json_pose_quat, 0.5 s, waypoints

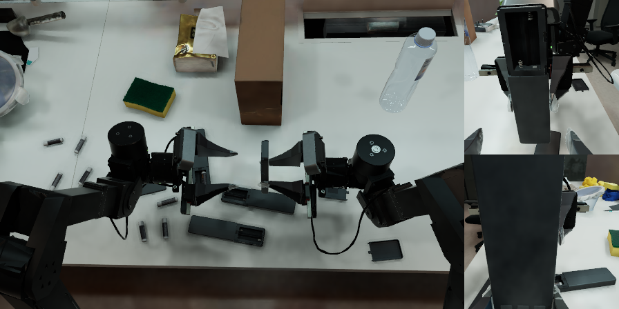R 312 -10 124, 1 100 -1, 100 -1 -2, 38. L 312 59 140, 2 -100 -7, -100 -1 -3, 56. Camera -1 4 864, 43 7 -90, 3 -100 -6
{"right": {"position": [0.312, -0.010, 0.124], "rotation": [0.501, -0.510, -0.495, -0.494], "gripper": 0.038}, "left": {"position": [0.312, 0.059, 0.140], "rotation": [0.470, 0.514, -0.522, 0.492], "gripper": 0.056}}

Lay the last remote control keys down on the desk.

{"right": {"position": [0.312, -0.010, 0.125], "rotation": [0.501, -0.511, -0.494, -0.494], "gripper": 0.027}, "left": {"position": [0.310, 0.006, 0.145], "rotation": [0.501, 0.506, -0.496, 0.497]}}
